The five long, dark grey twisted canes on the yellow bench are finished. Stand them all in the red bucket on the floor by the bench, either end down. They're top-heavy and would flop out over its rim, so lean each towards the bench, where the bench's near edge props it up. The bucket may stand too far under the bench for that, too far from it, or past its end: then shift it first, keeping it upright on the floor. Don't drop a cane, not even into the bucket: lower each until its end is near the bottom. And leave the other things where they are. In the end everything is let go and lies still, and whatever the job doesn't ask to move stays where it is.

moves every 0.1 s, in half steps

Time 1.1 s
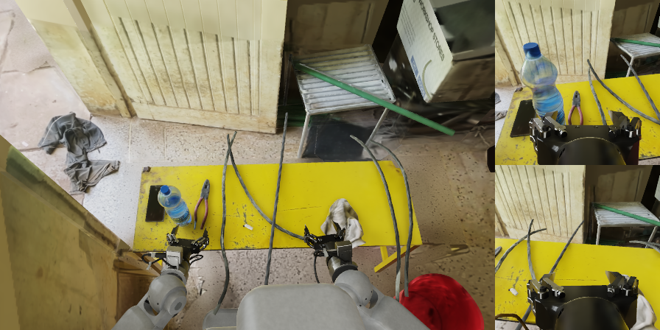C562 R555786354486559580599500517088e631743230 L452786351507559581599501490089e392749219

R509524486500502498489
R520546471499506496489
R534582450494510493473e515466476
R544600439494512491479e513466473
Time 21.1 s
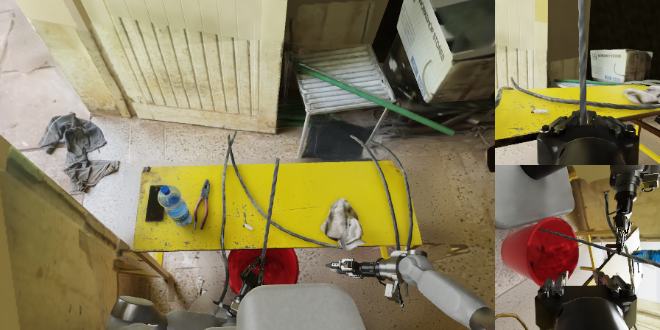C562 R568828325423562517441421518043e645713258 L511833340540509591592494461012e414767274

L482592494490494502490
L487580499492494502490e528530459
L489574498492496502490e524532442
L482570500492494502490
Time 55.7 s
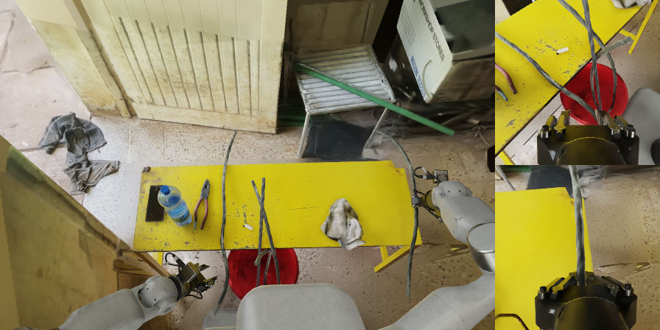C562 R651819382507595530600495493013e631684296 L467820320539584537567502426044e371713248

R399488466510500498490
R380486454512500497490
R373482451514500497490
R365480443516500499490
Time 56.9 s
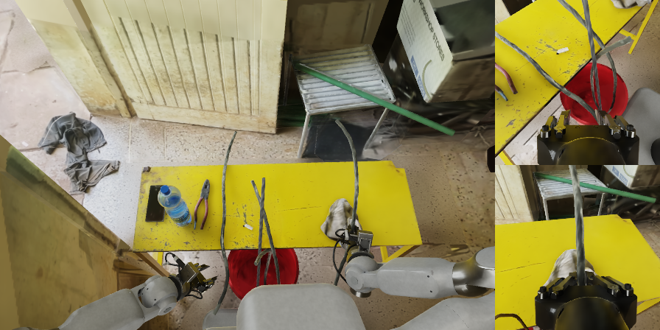C562 R586807359514568572599496485013e635690291 L467820320539584537567502426044e371713248

R397510477526496509490e464584563
R410518480522498510490
R412520488522498510490
R423528492522498508490e460604531
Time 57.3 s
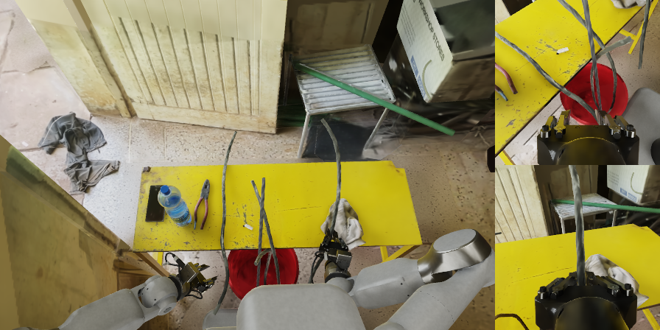C562 R568809357509553584599505486013e625707303 L467820320539584537567502426044e371713248

R425538492520496506490e478624490
R443552481519498504490
R442558478521496504490
R455572463518494498490e471624451
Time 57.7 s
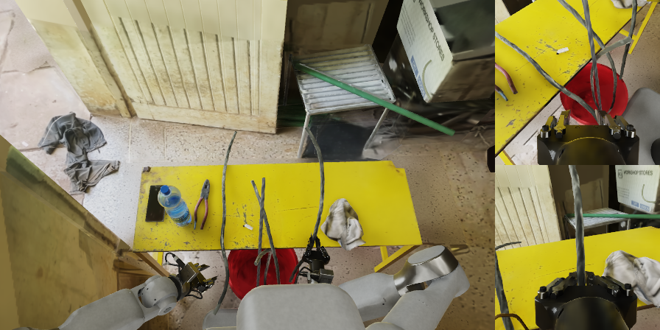C562 R554818353504539592599509492013e619733299 L467820320539584537567502426044e371713248

R466580454515494495490e476620427
R476594444515496493490
R477600441515494493490
R481614441505494493490
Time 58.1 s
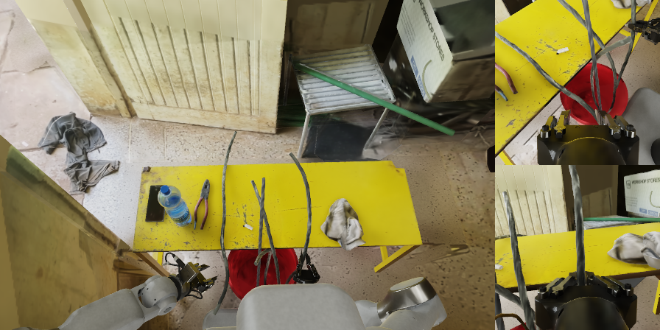C562 R548837342500529596600506498013e613755283 L467820320539584537567502426044e371713248

R486616444498494492490e469578400
R484610452495496495490
R489610457491498496490
R491600467491500498490
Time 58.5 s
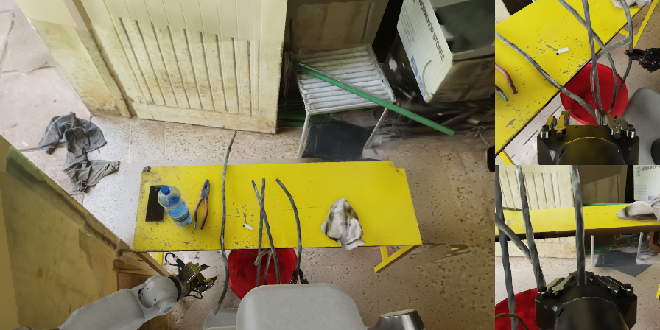C562 R543859334497532595600504502013e605768265 L467820320539584537567502426044e371713248

R493594469491500498490
R494586473491500498490
R495582478491500498490
R496576482491500498490
